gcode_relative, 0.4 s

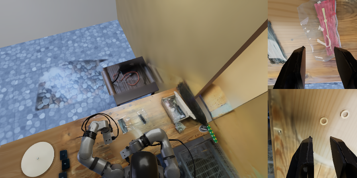R 140 52 42, -1 3 -100, 87 50 1, 23. L 249 228 74, -1 1 -100, -27 96 1, 40. Camera 56 47 1041, 48 0 -88, -1 -100 0

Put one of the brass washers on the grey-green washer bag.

T1 G91 G1 X-2.8 Y4.4 Z-2.5 A-0.8 B-0.2 C0.5 S21.9
